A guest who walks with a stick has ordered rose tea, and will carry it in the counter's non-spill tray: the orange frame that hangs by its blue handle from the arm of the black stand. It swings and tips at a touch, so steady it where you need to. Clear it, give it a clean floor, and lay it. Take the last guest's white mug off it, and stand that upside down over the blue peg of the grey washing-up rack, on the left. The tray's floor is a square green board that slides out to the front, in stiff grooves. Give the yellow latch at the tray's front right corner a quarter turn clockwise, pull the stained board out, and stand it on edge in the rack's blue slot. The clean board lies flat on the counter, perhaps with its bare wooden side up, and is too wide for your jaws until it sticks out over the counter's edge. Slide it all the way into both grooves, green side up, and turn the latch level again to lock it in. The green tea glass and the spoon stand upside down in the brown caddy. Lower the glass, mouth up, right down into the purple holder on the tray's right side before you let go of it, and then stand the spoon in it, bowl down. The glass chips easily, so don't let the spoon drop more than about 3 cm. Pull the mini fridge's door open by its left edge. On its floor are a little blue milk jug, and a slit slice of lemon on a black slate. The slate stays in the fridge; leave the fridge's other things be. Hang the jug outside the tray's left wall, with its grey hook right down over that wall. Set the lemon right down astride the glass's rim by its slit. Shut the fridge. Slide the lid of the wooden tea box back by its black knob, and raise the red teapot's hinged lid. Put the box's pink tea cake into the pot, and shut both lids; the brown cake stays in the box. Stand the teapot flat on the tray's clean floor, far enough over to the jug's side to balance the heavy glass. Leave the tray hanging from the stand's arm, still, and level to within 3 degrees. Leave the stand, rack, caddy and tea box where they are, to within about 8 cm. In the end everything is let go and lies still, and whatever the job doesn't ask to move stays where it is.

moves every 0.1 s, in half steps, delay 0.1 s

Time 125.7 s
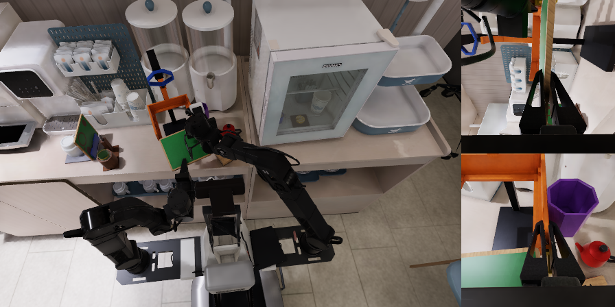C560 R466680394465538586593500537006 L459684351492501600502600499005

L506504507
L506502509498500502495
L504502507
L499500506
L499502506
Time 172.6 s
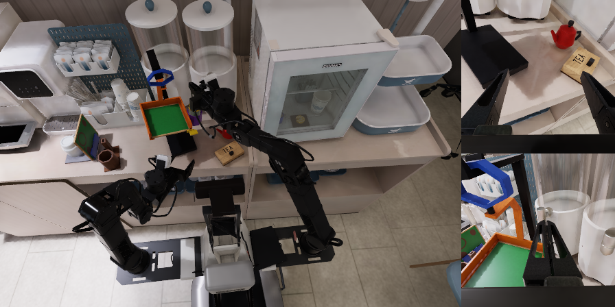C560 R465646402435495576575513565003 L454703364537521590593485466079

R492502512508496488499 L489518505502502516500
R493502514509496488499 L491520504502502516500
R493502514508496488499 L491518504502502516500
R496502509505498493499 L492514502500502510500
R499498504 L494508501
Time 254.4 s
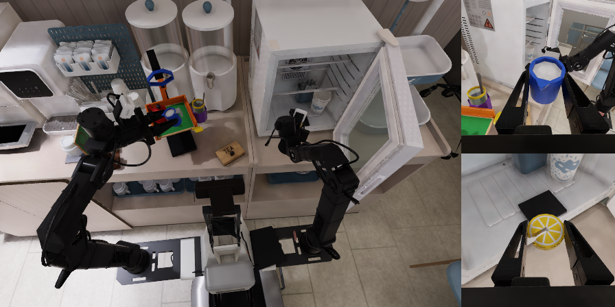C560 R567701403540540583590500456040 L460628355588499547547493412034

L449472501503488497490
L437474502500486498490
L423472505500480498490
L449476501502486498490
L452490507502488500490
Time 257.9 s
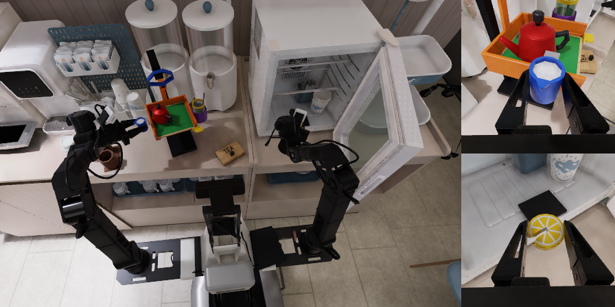C560 R567701403540540583590500456040 L421673382575525561563500423034

hold
L502496500
L502494500
L502494500
L502496500
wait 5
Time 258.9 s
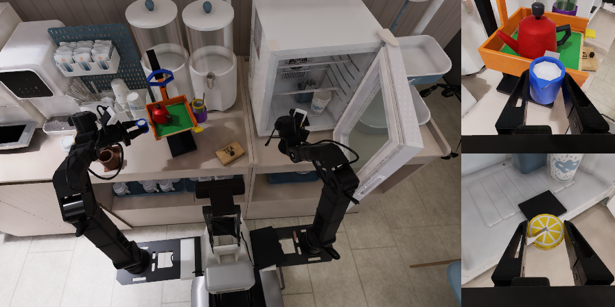C560 R567701403540540583590500456040 L422675382575526561563499422034

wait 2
R484490493506488492490 L502494500502500500490
R468482487511474485490 L504488499504500499490
R459480481513468485490 L509492502
R458478479515468484490 L511500504
R458478479515468484490 L513506505
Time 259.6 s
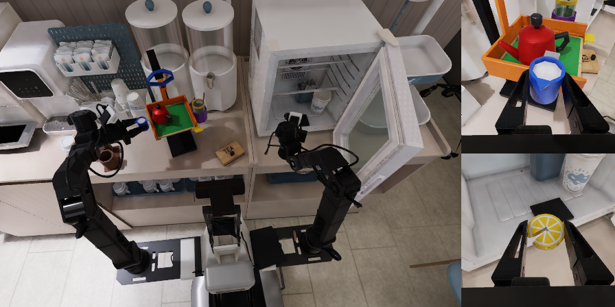C560 R562697401530529591595493471040 L423673383575524562563503422034

R458480479513468485490 L513506505
R460478478513468485490 L507512503
R460478478515468484490 L502520500
R460478478515468484490 L498524498
R460480478513468485490 L496524499
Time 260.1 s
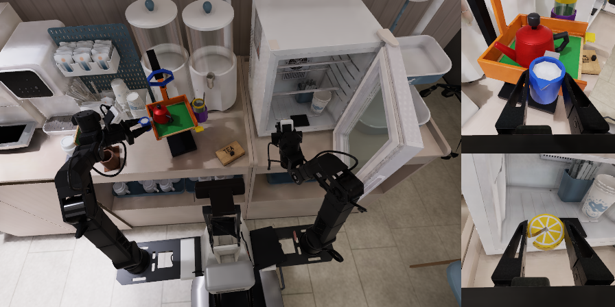C560 R551692396506515599598481497040 L425674383575524562563504422034

R461478480513468485490 L496528501
R461476480515468484490 L496534501
R460478478515468484490 L501532504499500496490
R460478478515468484490 L506528507502500491490
R461478480515468484490 L505520505501500494490
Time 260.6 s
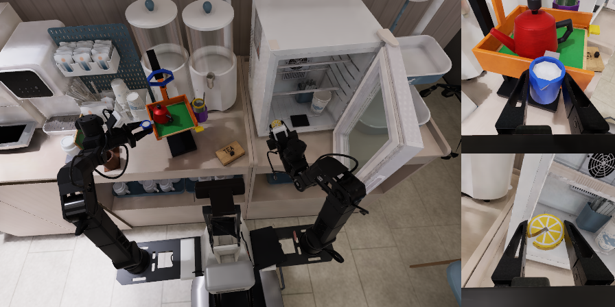C560 R541687392479504598592466521040 L424679384575522562563504423034

R463476480515468484490 L504516501
R463476480512470483490 L502506500
R465474481513470485490 L502504500
R463474482515470484490 L502504500
R465474483515470484490 L502506500
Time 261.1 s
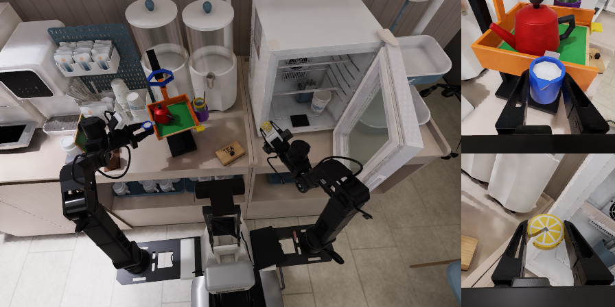C560 R530682386452499588576449540040 L425681384575521562563503423034

R463476482515468484490 L500504500
R465472481515470484490
R463472484515470484490
R463472482515470484490
R463472484515470484490
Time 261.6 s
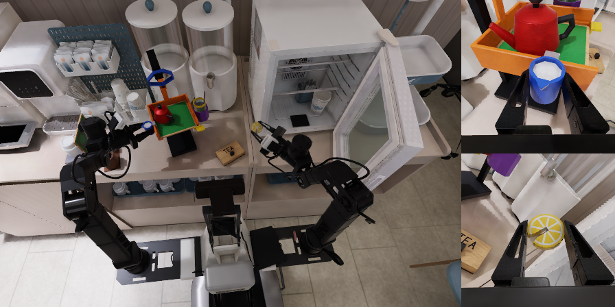C560 R520677381429498571554434552040 L425681384575521562563503422034

R463472482515468484490
R463470484515468484490
R465472483515470484490
R468472485515472486490
R470476486512476489490
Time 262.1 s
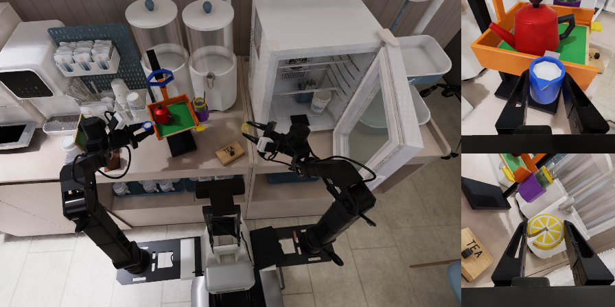C560 R511672376413503549528421555040 L425681384575521562563503422034

R475480489508480492490
R484488493505488495490
R489490496505490495490
R487492495505490495490
R487490495505490495490
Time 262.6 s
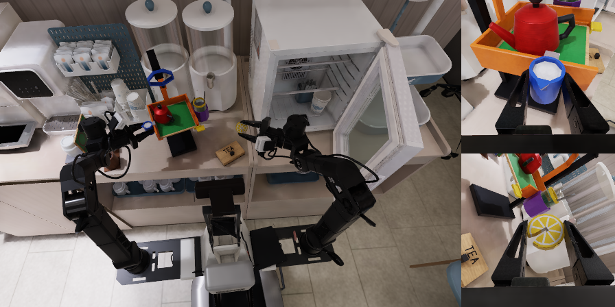C560 R507668374407506537516416552040 L425681384575521562563503422034

R486492493505488495490
R491494496503492497490
R491496496502494498490
R488496494503492495490
R491496496503492497490
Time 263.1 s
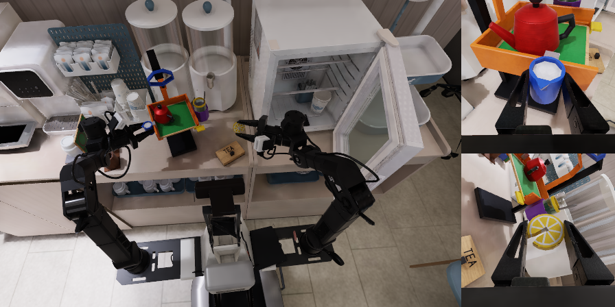C560 R504667372405508531509414550040 L425681384575521562563503422034

R496496499
hold
hold
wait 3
L500500500500500500515
L500500498500500500515
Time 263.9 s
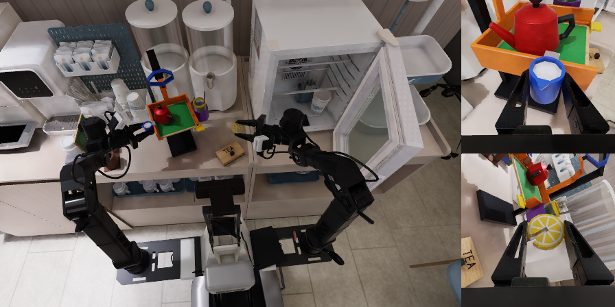C560 R503667372405508529507413549040 L425681384575521562563503422034

L498500498500500500513
hold
L468476475
L438454453502496498500
L428416455505482495500
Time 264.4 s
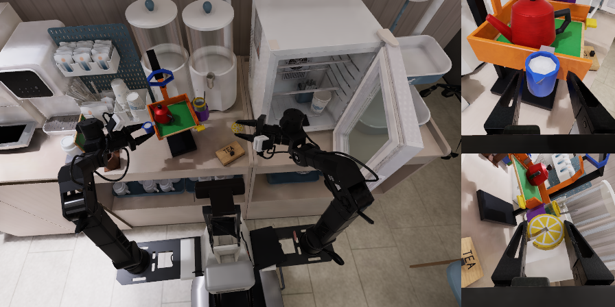C560 R503667372405508529507413549040 L422680381576522561562499422047

L441398464507476494500
L461392462508476490485
L470392458508476488485
L514424462506490488491
L551456470501502487500
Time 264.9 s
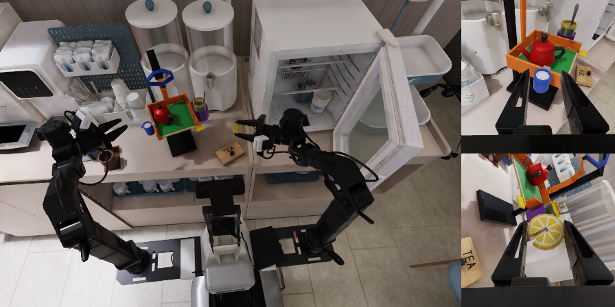C560 R503667372405508529507413549040 L411657371566513574575495434033

L565478477499508486500
L568496484497512486500
L575506489498518490500
L580512490495520489500
L578510499493520489500
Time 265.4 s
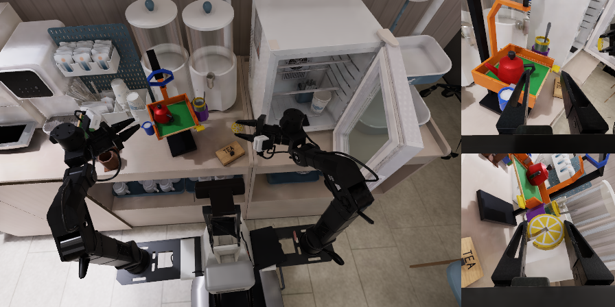C560 R503667372405508529507413549040 L427653368574506567567485428033

L579510505493520489500
L578510509493522489500
L576514511491522490500
L575514516490520492500
L576512518492520492500
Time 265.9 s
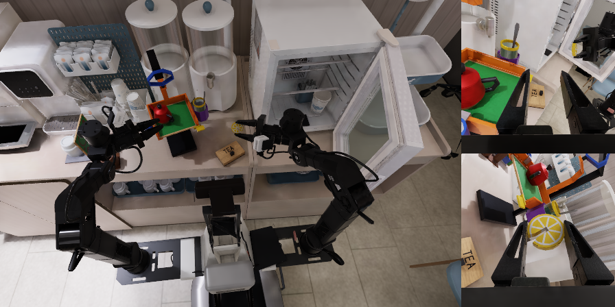C560 R503667372405508529507413549040 L445655369584503553552474419033

L576508520492520492500
L576508520492520494500
L574510520492518494500
L575510516494518493500
L576512511494518493500
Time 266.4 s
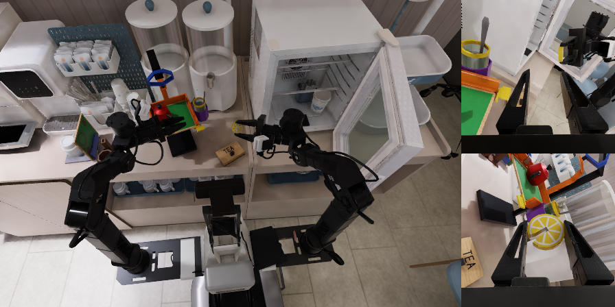C560 R503667372405508529507413549040 L463658373592501539537464414033

L578514509493518495500
L577514503493516495500
L578514499493516495500
L571514496493516495500
L547510500495510497500
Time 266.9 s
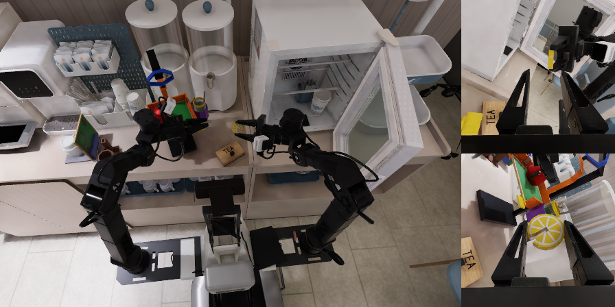C560 R503667372405508529507413549040 L481662374597499525522457413033

L536508498498506498500
L536506496497506497500
L537506493497508497500
L530508497498506498500
L524504499500504498500
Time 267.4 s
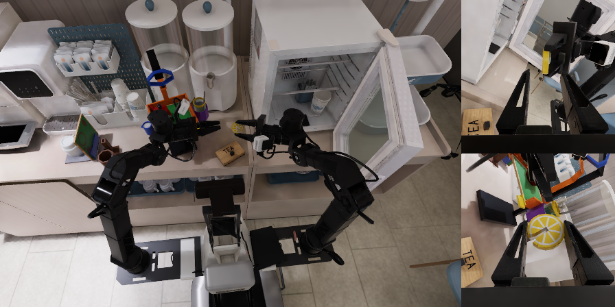C560 R503667372405508529507413549040 L490664373598498519516453413033

L520500497500504498500
L518502498
L516504498498502500500
L516504498498504500500
L516502498
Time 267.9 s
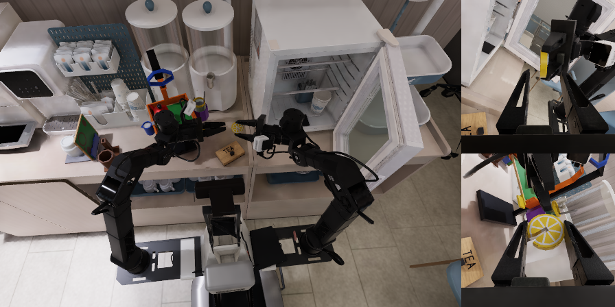C560 R503667372405508529507413549040 L494665372599497516513452413033

L510502500
L504500499
hold
hold
L519500504
L538502506
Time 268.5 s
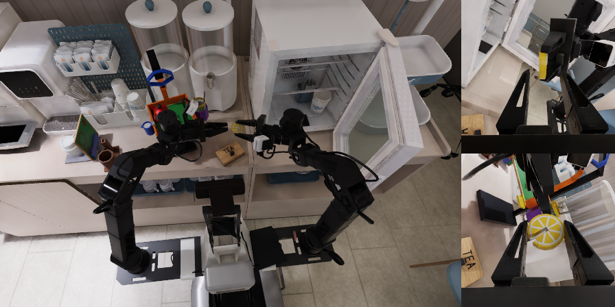C560 R503667372405508529507413549040 L496665372599497515512452413033

L552504504
L553506506
L532502505500502498467
L513500501500502498467
L500500502502500500481
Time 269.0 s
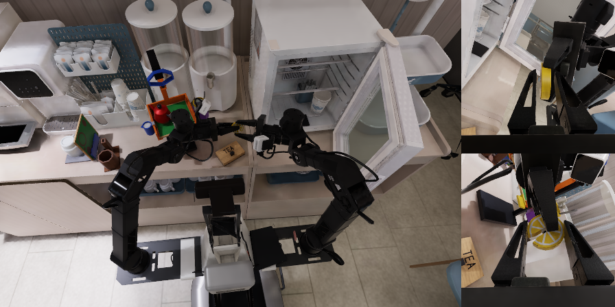C560 R503667372405508529507413549040 L506666373599497515511451414014

L500496500502500500492
L500496500502500500492
L500498500500500500492
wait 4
R500500500500500498527
R500500500500500498527
R500500500500500500523
R500498500500500502505
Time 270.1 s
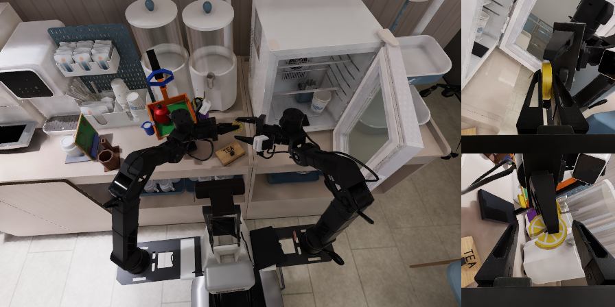C560 R503667372405509528507413550062 L506666373599497515511451414009

hold
hold
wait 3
R525498492
R552496484
R570492482
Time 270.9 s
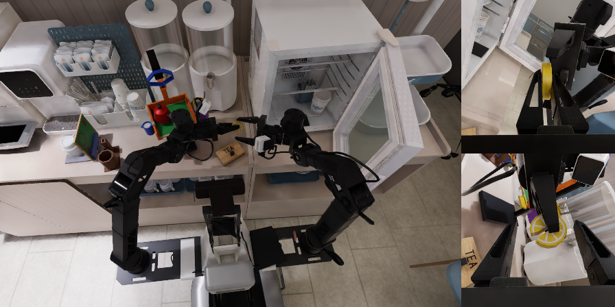C560 R505667371404509527506414550064 L506666373599497515511451414009

R572488482
R544492494487504505536 L489490517503484503492
R518494506474506512536 L478478532506470509492
R500496510469504515524 L468470532509466510492
R498498511469502515506 L463462527511466512492
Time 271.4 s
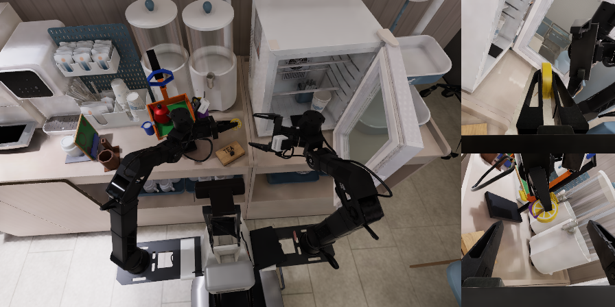C560 R516664369404506529513421560096 L503665377596501528525453415009

R500500508469502515500 L458470522507466515492
R501500504469502515500 L456476516506466515492
R502502500469500515500 L451478511506468517492
R503504495468500513500 L448482506506468517492
R502504502468502513500 L443486503504468519492
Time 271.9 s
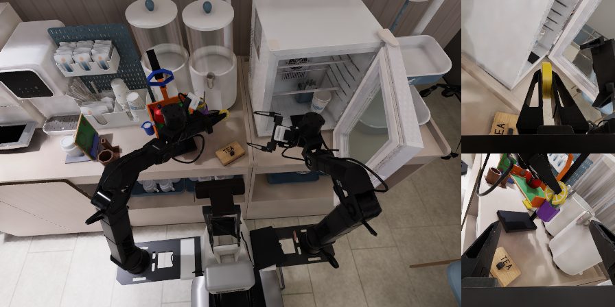C560 R516664369404501528523445580099 L493661383583511555555463425009

R501502506468502513500 L442490499504468519492
R501502522469500515500 L446496508501470522492
R501504539466500514500 L453500517499470523492
R500508562468502513500 L458498532499470521492
R498506572470502513500 L464496541499472521492
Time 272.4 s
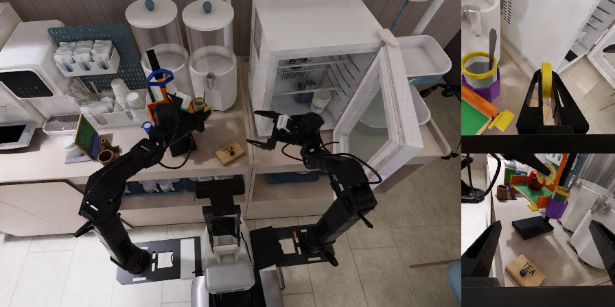C560 R516665374404498528528475593099 L480660386561524576579478443009

R497504552483500508500 L480496531499484515492
R500506547487500505500 L486502530498486511492
R502504545483500508500 L485504532497484513492
R503506549485500507500 L485502532497486513492
R501510541487500505500 L490500527498488511492
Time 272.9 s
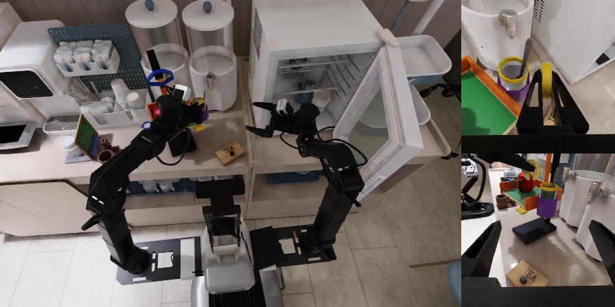C560 R515666386404496529529495596099 L475660393544532584590488457009

R501502524495502503500 L491498516501492506492
R502498510 L493500514499494506492
R501498504 L489502515499492506492
L489502517500492508492
L489502515498492509492
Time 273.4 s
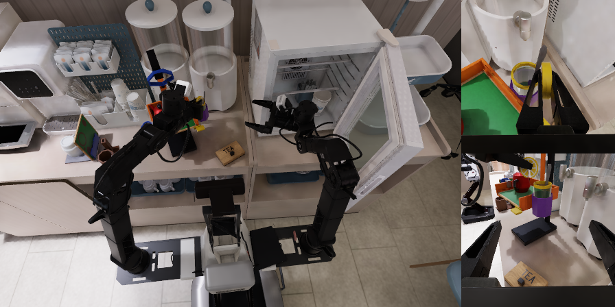C560 R515667390404495529529499596099 L472660397536536586593493464009

L489500515497492507492
L489500515499492506492
L489500515499492506492
L494502510
L499500504
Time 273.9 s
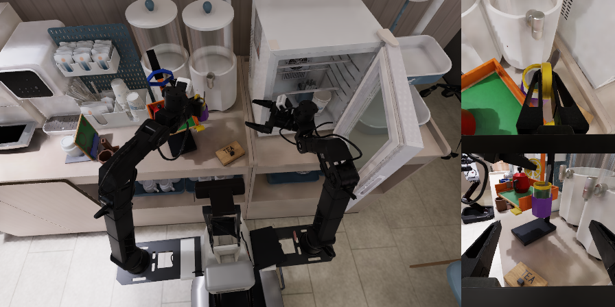C560 R515667390404495529529499596099 L470661400528539588595498470009

hold
hold
R508508490492510494500 L497504503502500502492
R516516482487522487500 L495510503
R525518464486528483500 L490516502501500504492
R526518453485526481500 L490518500501500506492
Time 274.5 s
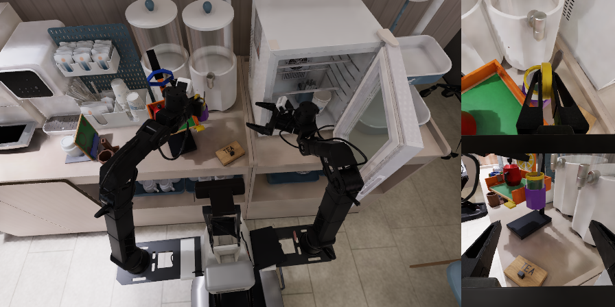C560 R518670389408502539539503592099 L469662401527538588596500471009

R530524442485524479500 L494514499
R535524437484524477500 L496518499
R538518432487522478500 L498522498
R537514430489520480500 L498520498
R530510444493514485500 L498514498
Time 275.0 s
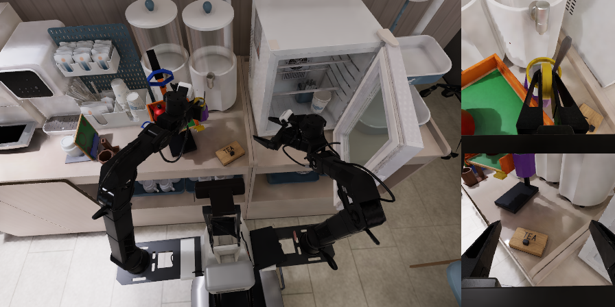C560 R527675377422524557560504580099 L469667401527538588596501470009

R530508442493512489500 L498512498
R536508441493516487500 L498512498
R538506434493516487500 L498514498
R538500434496514491500 L498510500
R540502431494516491500 L498506498
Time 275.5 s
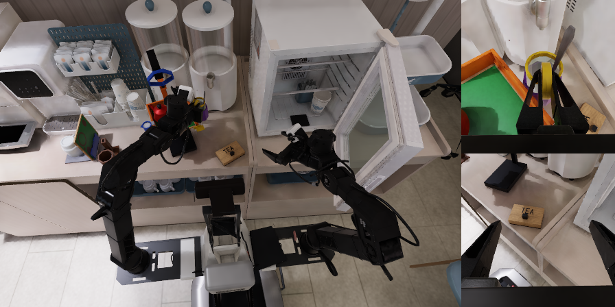C560 R536677363434536566571502570099 L469669401527538589596501471009

R540504433494516491500 L498504498
R540500433497514495500 L498504498
R543498437499516496500
R543500439499518496500
R543500437500516498500
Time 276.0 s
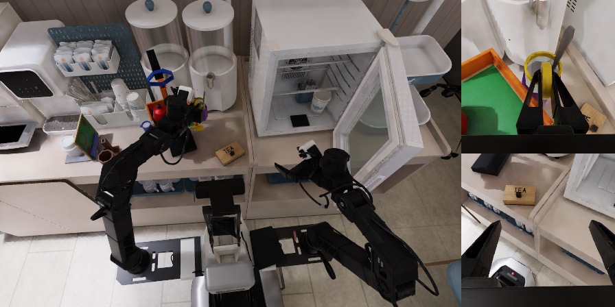C560 R547678349447542573581501558099 L468670401527538589596501471009

R545500436502516498500
R546500440502518498500
R546500442504516499500
R548500442504516501500
R555500442505520503500
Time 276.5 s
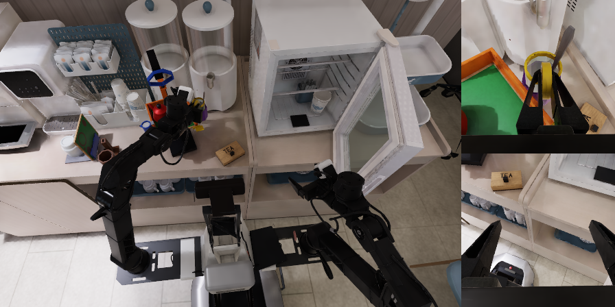C560 R558679335460544580589499545099 L468670401527538589596502471009

R536498459504512501500
R529500456506506501500
R549506456505518503500
R553506453507518503500
R549504456509516502500
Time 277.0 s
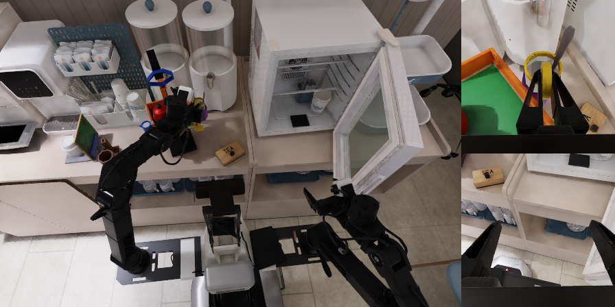C560 R569679324472540587595500531099 L468670401527538589596502471009

R558508458509520502500
R555508461509518502500
R558508466509518504500
R565508471509522504500
R558508475509518502500
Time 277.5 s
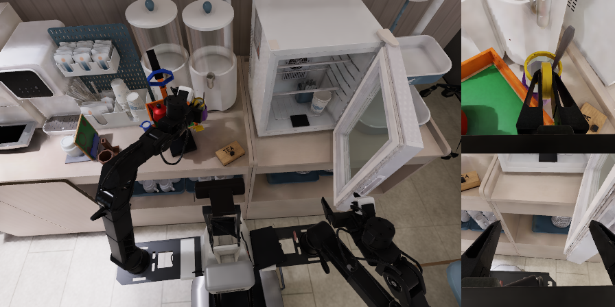C560 R584681316488534593599500512099 L468670401527538589596502471009

R555504488508514500500
R551502499508512498500
R544502502506508499500
R529504502504506499500
R517500511
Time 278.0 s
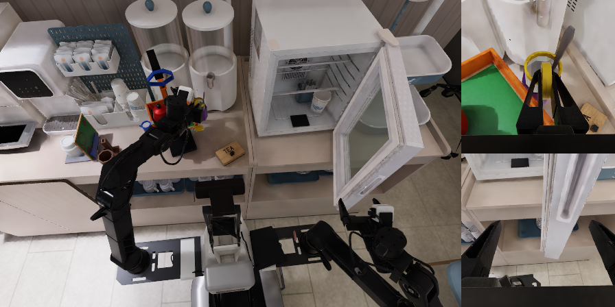C560 R596682314501528596600500500099 L468670401527538589596502471009

R512498518503498497500
R507498521
R504500518
R504500516502498498500
R504500516
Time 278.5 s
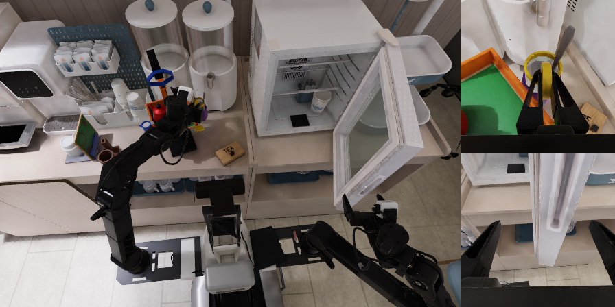C560 R599681317501526597600499499099 L468670401527538589596502471009

R504500516
R503500512502498498500
R501500506
R501502504
hold
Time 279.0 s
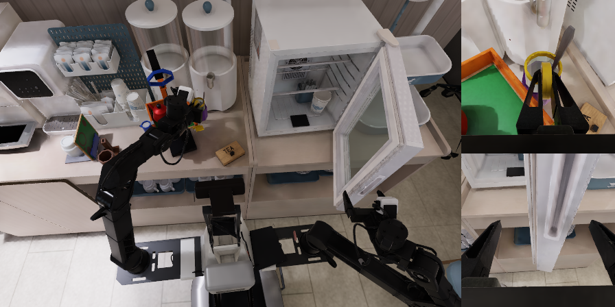C560 R600680320501525597600498500099 L468670401527538589596502471009

hold
hold
hold
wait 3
R483498514500492500500 L500500500500500500520
R465498528498482498500 L500500500500500500520
